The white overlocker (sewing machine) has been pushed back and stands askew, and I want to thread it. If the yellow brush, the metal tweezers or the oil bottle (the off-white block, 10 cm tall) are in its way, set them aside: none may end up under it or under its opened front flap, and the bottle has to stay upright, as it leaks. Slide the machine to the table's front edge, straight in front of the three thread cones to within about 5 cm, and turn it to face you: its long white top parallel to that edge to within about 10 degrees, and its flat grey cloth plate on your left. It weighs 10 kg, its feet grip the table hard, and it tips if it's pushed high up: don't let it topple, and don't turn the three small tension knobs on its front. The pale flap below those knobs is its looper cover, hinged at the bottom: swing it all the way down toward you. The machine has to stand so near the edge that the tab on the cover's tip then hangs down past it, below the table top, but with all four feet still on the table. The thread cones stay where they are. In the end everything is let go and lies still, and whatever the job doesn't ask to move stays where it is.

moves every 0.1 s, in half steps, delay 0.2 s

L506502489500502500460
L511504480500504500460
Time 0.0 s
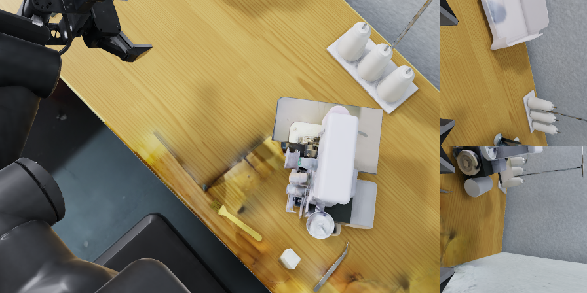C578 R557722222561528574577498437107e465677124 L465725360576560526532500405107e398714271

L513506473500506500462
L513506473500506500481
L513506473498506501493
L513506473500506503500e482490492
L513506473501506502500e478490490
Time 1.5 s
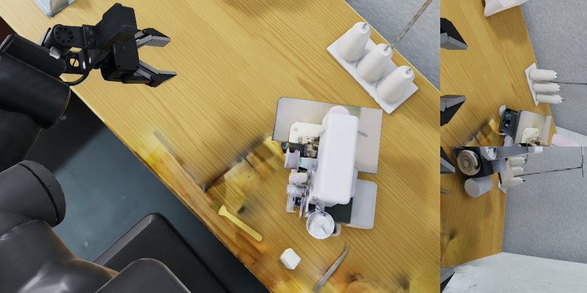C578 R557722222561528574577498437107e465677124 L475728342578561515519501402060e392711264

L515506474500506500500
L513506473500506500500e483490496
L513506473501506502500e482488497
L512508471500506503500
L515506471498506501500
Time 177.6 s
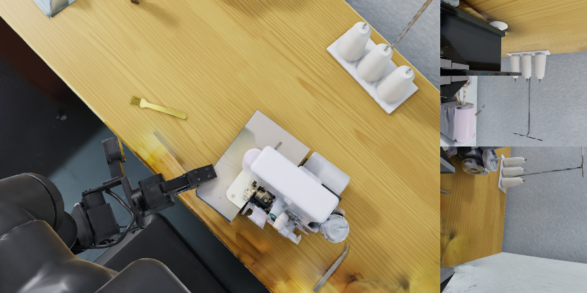C578 R557722222561528574577498437107e465677124 L494738292593500536501400499008e372693254

L523446490505506485493
L523446490505506485493
L523446490505506485493
L523446490505506485493
L523446490505506485493
L525446489507506486493
L524446487505506488493
L525446486505506488493
L525446486505506488493
L500500500500500500492
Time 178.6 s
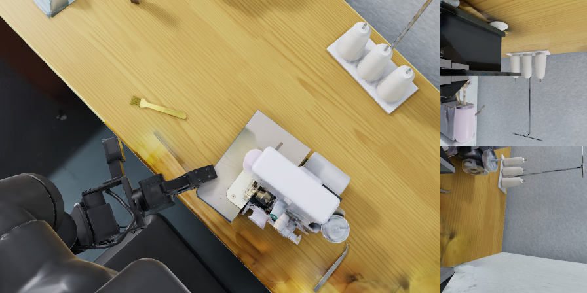C578 R557722222561528574577498437107e465677124 L494737291593501536502400499008e372692254

L500500500
L504494502
L504494502
L503494500
L503494500502500499520
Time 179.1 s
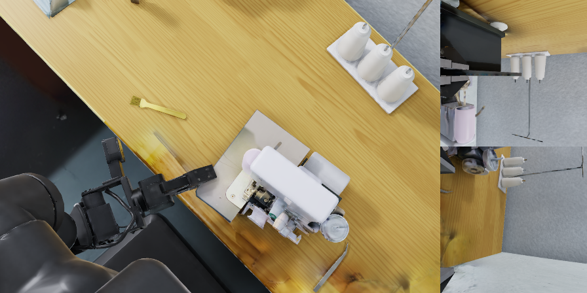C578 R557722222561528574577498437107e465677124 L494738291593502536502400499009e372692254

L504494502502500499520
L503496500500500500516
L503500500500500500505
hold
hold
hold
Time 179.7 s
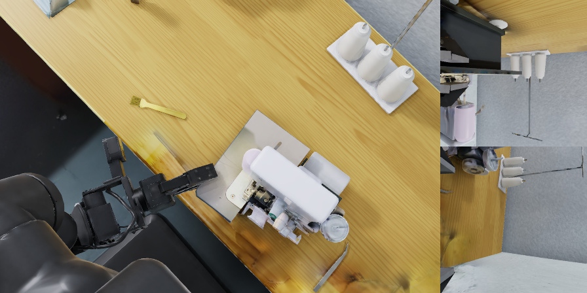C578 R557722222561528574577498437107e465677124 L494737292593501536502400499027e372693254

hold
L499500511
L499500520
L499500520
L503500516
L509502516500498500500
L512500516
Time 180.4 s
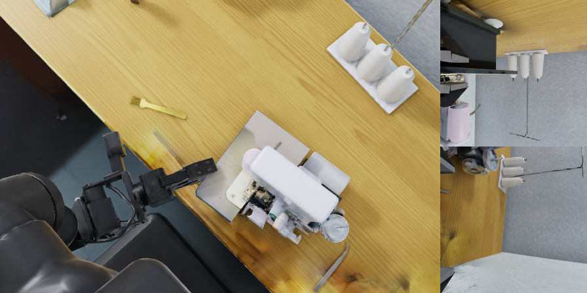C578 R557722222561528574577498437107e465677124 L494737294593501537502400499027e372693255

L510500515500496500500
L508500512
L508502512
L506502510
L505500509499498498500
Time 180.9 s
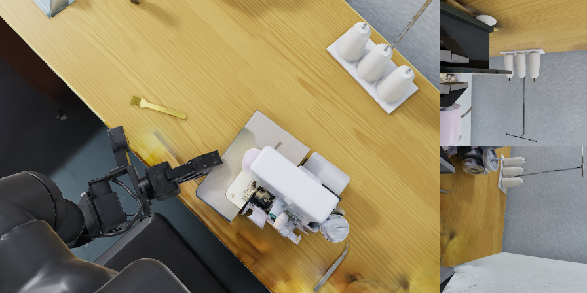C578 R557722222561528574577498437107e465677124 L497737297592501538501400498027e374695256

L505500509
L505500509
L507502508
L505502509
L506500510500498500500
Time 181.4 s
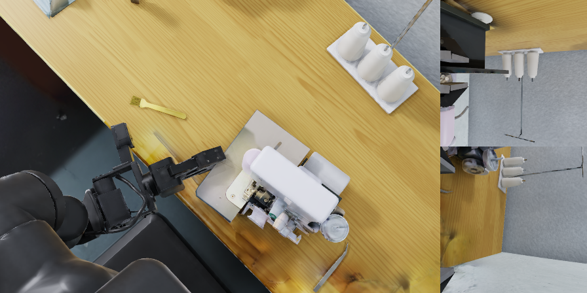C578 R557722222561528574577498437107e465677124 L498737300592500539501400499027e375697256

L506500510
L506500510
L505502509500498500500
L505502509
L504502507
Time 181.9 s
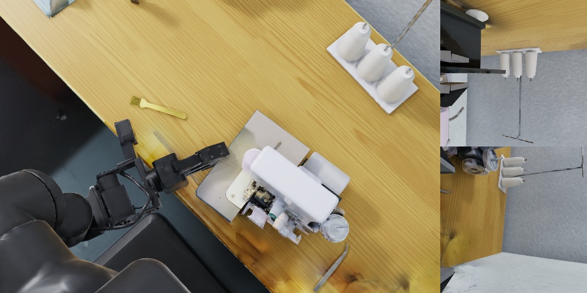C578 R557722222561528574577498437107e465677124 L500737302592500540500400499027e377698257

L501500504
hold
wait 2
L503502500499498498500
L506504500
L509506498497498500500
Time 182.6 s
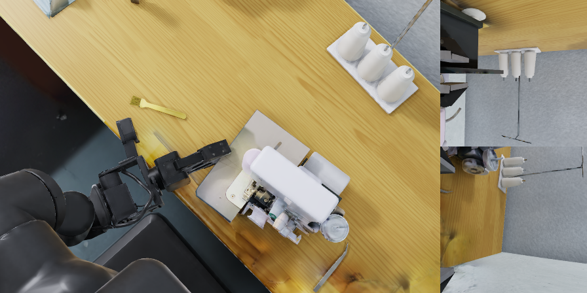C578 R557722222561528574577498437107e465677124 L501737303591500541500400499027e377699257

L507502499
L503500500500498500472
L500500500500498500472
L499500498500500500484
L502500499500500500493
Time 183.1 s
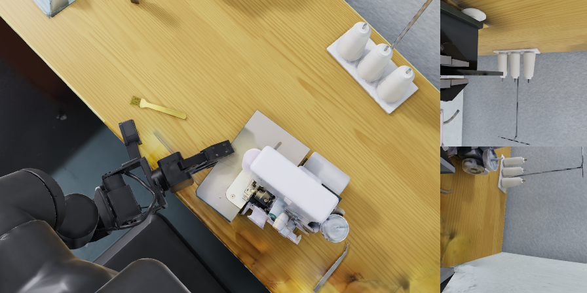C578 R557722222561528574577498437107e465677124 L502738303591500542500400500016e379701256

L502500499500500500493
L499500498500500500493
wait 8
L502492496502502499493
L505486496502502496493
L509478495503502495493
L513472497503502492493
L517464496505504490493
L520458493505504488493
L520452493506504489493
L520446493509504492493
L519442491512504495493
L518438490513502494492
L519436491510500494492
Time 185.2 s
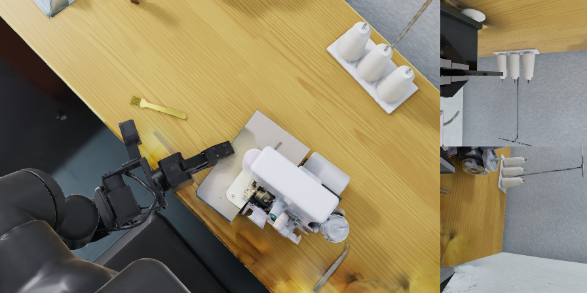C578 R557722222561528574577498437107e465677124 L502738303591501542502400499009e379700256

L520436496510500494492
L524434500510500494492
L524436503510498494492
L518440508508498491492
L511442512507500486492
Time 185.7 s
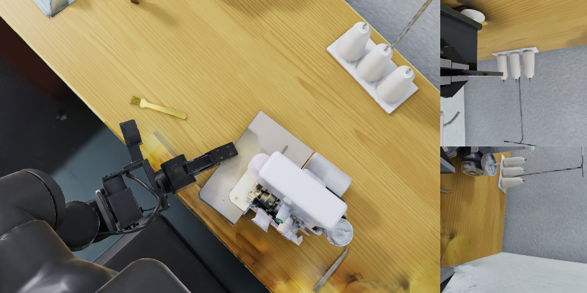C578 R557722222561528574577498437107e465677124 L503734301590506543509401494009e378700254

L519426513508500485491
L529402512511502480490
L530412519511508480489
L539402530513512478489e506510537
L540412534513514481490
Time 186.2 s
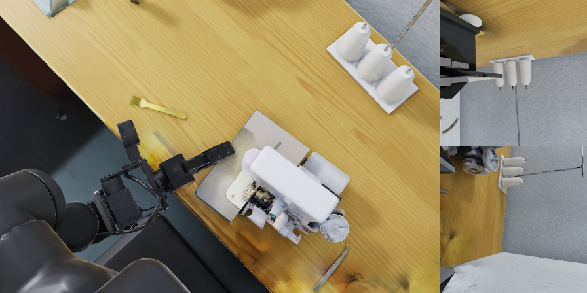C578 R557722222561528574577498437107e465677124 L502738303589510545513401496012e378700254

L530426535511514482490
L531426539510518481491e503504561
L540412537514518480489
L551402543514530477489e508504588
L560400551514534477489e512504606
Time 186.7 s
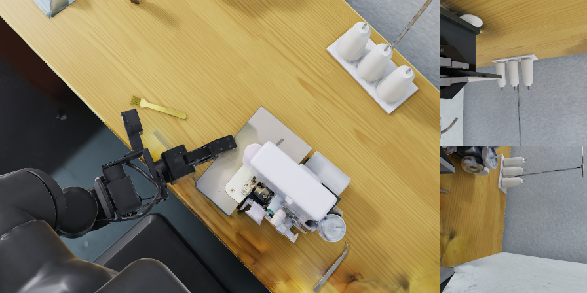C578 R557722222561528574577498437107e465677124 L503738306591511541513401497012e378700259

L564402555517538480490e515504614
L576400563517552480490e517502650
L500500500500500500491
L500500500500500500491
L497500500497500500491
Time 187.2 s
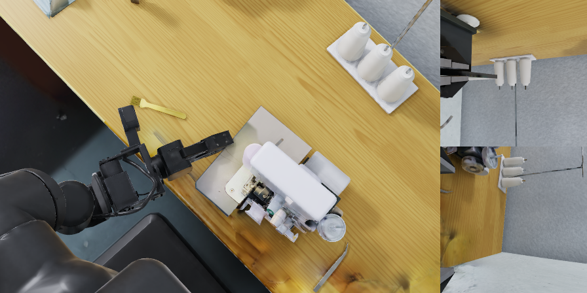C578 R557722222561528574577498437107e465677124 L501738308591510541511401499010e377699260

hold
hold
hold
L499500498500500500519
L499500498500500500519
L499500498501500502515
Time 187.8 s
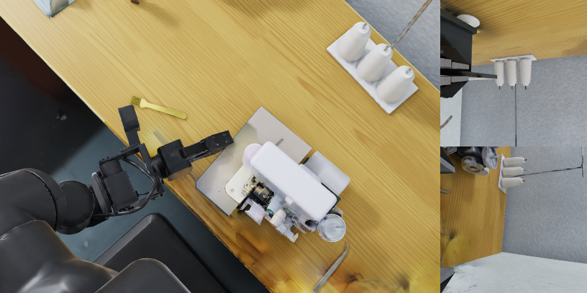C578 R557722222561528574577498437107e465677124 L501738307591510540511401500011e377699260

hold
hold
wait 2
L495500494500502497500
L492500488500502494500
L488504486499502496500
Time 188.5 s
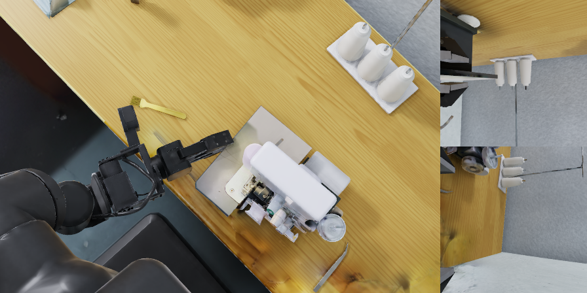C578 R557722222561528574577498437107e465677124 L501738307591510540511401499027e377699260

L491504487499504496500
L492504488
L492504491500502497500
L493502492
L493504492
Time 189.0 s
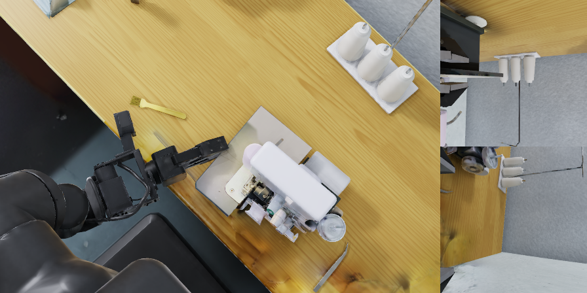C578 R557722222561528574577498437107e465677124 L499737304592505538506400499027e375697260

L495502491499504498500
L495500491
L493502492500502497500
L492502491
L494504490500502497500
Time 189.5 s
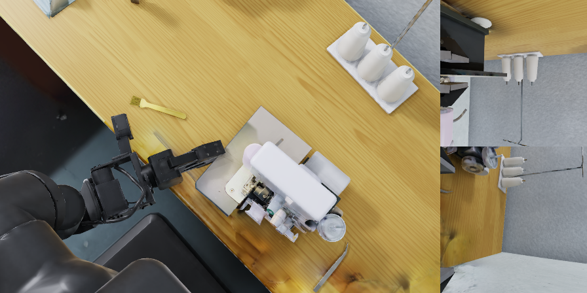C578 R557722222561528574577498437107e465677124 L498737302593504537504400500027e374696260

L495502491
L495504491499502498500
L494502490500504497500
L494504490
L496504495
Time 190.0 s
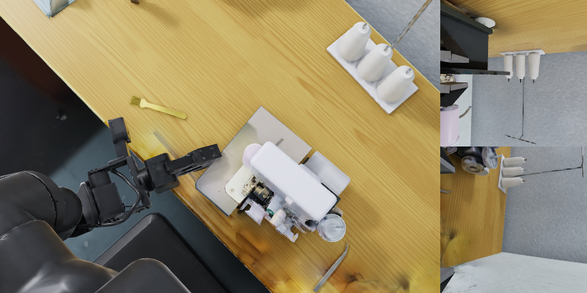C578 R557722222561528574577498437107e465677124 L496737300593501536501400499027e373695260

hold
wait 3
L503502500
L506502500
L510500502
L510498502
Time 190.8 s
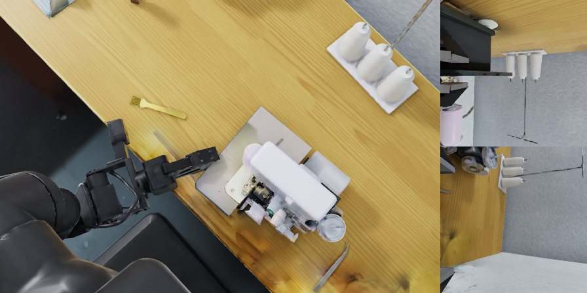C578 R557722222561528574577498437107e465677124 L496738299594501535501400499027e373694260

L508498503
L510498505
L508500503
L504500502
L506500500
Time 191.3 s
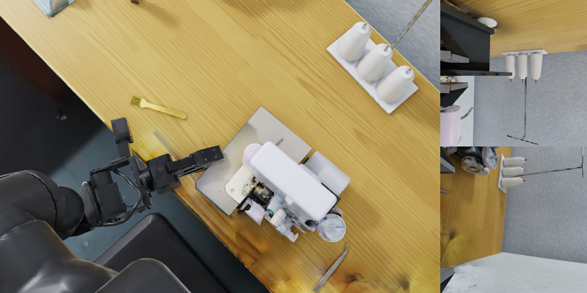C578 R557722222561528574577498437107e465677124 L497738300594501534501400499027e374696260

L508500503
L510498502
L500500500
L500500500
hold
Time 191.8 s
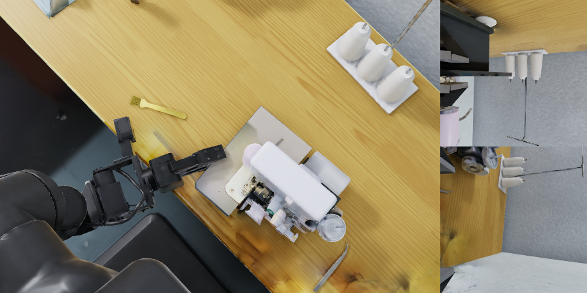C578 R557722222561528574577498437107e465677124 L498738300594501534501400499027e375697260

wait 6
L502500499
L502498499
L502498499499500498473
L502498499499500498473
L502498499500500500484
L502500499500500500493
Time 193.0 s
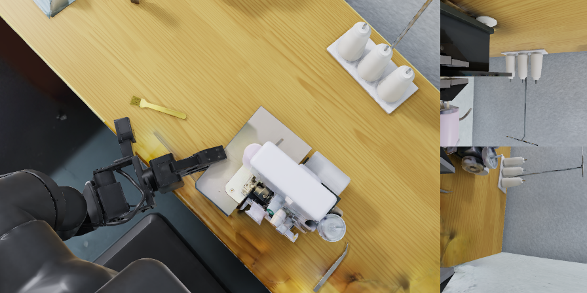C578 R557722222561528574577498437107e465677124 L498738300594500535501400500012e375697260

L502500499500500500493
L502500499500500500493
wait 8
L504492499500500497493
L506486498
L509480498502502496493
L510474496502502493493
L513468494502502490493
L516462494504504489493
L518456493505504488493
L519452491507504486493
L521448490506504489493
L522444489509504492493
L522440486510504494493
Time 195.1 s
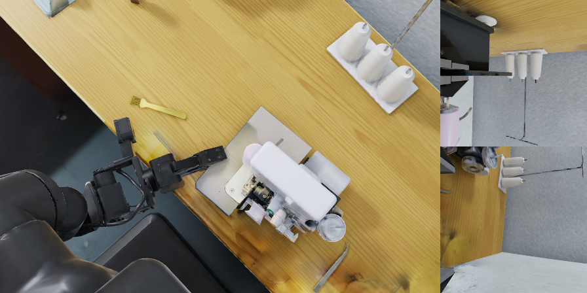C578 R557722222561528574577498437107e465677124 L499738300594500535501400500008e375697260

L521438484510504494492
L519440486510504494492
L521442484509504492492
L524442487509504495492
L526442488509504495492
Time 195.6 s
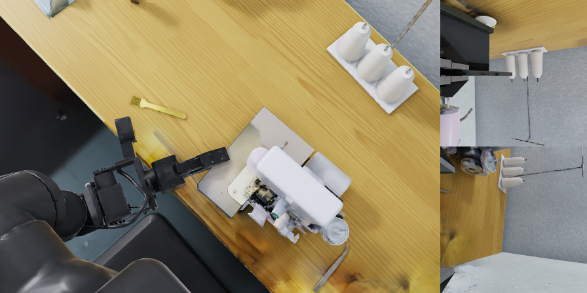C578 R557722222561528574577498437107e465677124 L500735299594504535506400495009e374696259

L525444486510502494492
L519446486509502495492
L515446484509504495492
L517446483509504495492
L516452488506502492492
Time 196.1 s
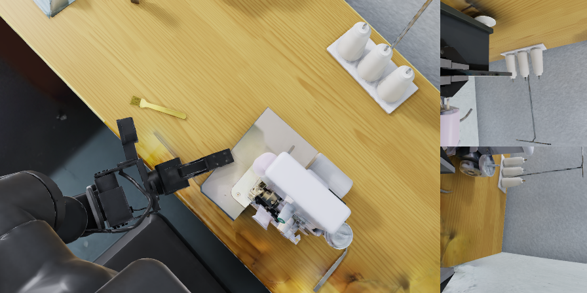C578 R557722222561528574577498437107e465677124 L501732298593508535513401489009e374696258

L518456493504502489492
L520458496504504489492
L520458496504504489492
L516458494504504489492
L510460494504504489492
L510460494505504490492
L513458494505502490492
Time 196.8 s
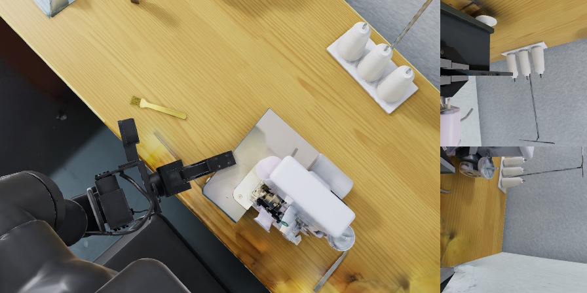C578 R557722222561528574577498437107e465677124 L502731297593509535514402488009e374695258

L517458496504502489492
L520460496504502489492
L500500500500500500492
hold
L502494499
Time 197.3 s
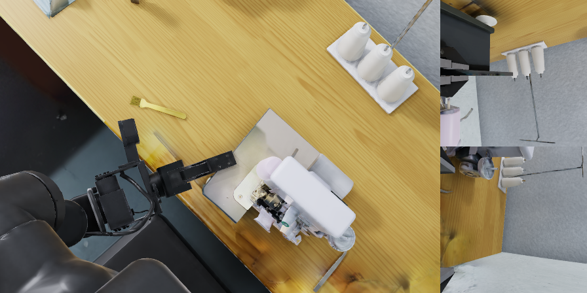C578 R557722222561528574577498437107e465677124 L502730297593509535514402488009e374695257

L508478491502504493490
L512466487502506490489
L512464489502506490489
L513464491502504490489
L515462495504504489490
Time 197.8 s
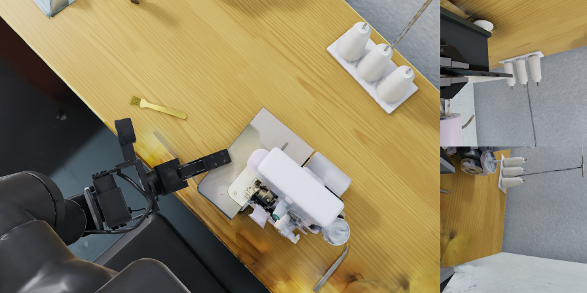C578 R557722222561528574577498437107e465677124 L500735298592514537519402489012e374695258

L513462497504504489490
L513462497504504489490
L510462496505504490490
L510460496505504490490
L513460499504502489490
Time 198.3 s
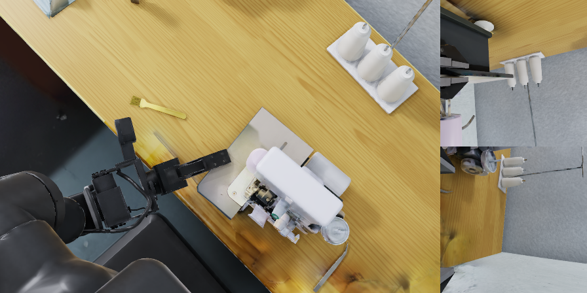C578 R557722222561528574577498437107e465677124 L500735298592514536519402490012e373695258

L516458500504502489490
L516458500505502488490
L516458500505502488490
L516458500505502488490
L516456500505502488490
L516456500504502489490
L516456500504502489490
L516456500505502488490
L517456498506502489490
L517456498506502489490
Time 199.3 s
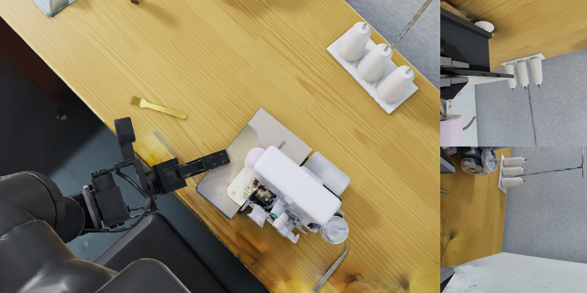C578 R557722222561528574577498437107e465677124 L499736298592515536519402490013e373694258

L516456500505502488490
L516456500505502488490
L517456498505502488490
L519454497504502486490
L517454496504504486490
L519454494504504486490
L519454494504504486490
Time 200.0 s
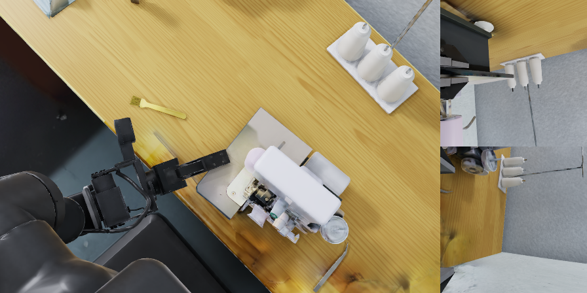C578 R557722222561528574577498437107e465677124 L499736298592515536519402490013e373695258

L519454491504504486490
L519454491504504486490
L521454490502504485490
L519454489502504485490
L521454487502504485490
L521454487504506486490
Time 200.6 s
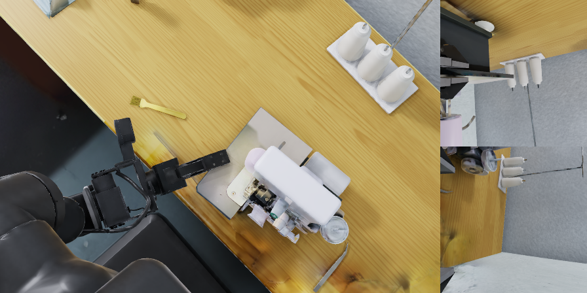C578 R557722222561528574577498437107e465677124 L499736298592514536519402491013e373695258

L519456489504506486490
L519456489504506486490
L519456489504504489490
L519456489504504489490
L519458489504504489490
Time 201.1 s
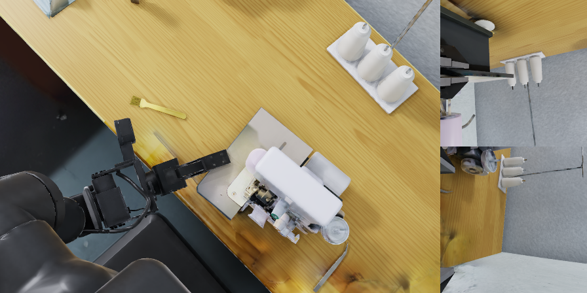C578 R557722222561528574577498437107e465677124 L500736298592513536517402491012e373695258

L519458489502504487490
L519458489502506487490
L500500500500500500490
hold
L502492499
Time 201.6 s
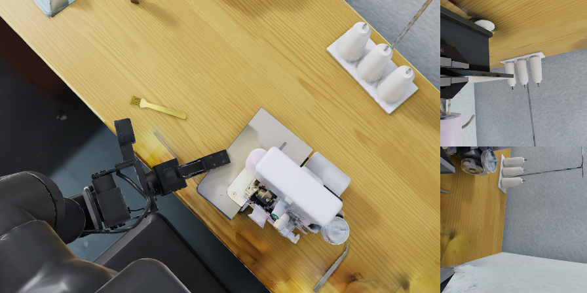C578 R557722222561528574577498437107e465677124 L499736298592513537518402491012e373695258

L508480493500502494487
L508480493500502494487
L508480493500502494515
L508480493500502494515
L508480493500502494512
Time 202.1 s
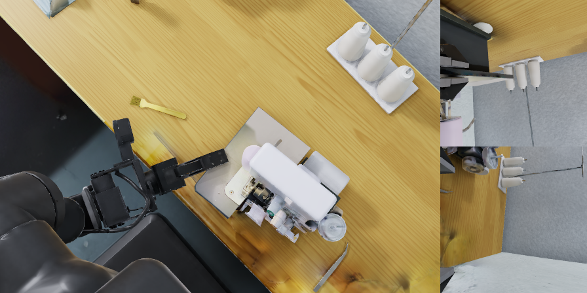C578 R557722222561528574577498437107e465677124 L499738299592515537520402492015e373695258

L505490493
L503492495
L503492495
L503492495
L497492497495506488500
L493492498493508480500
L492494499497506484500
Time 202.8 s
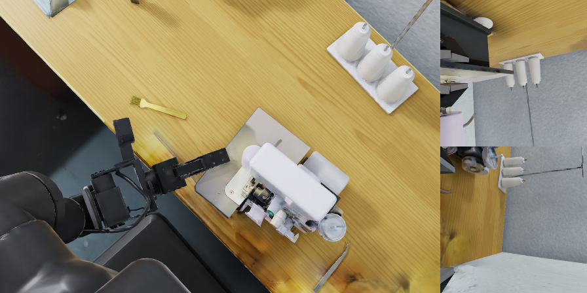C578 R557722222561528574577498437107e465677124 L499736299592512536516402492029e373695258

L491496502495506488500
L491498505494506487500
L491498505495506485500
L493498504495506488500
L491500505498514494500
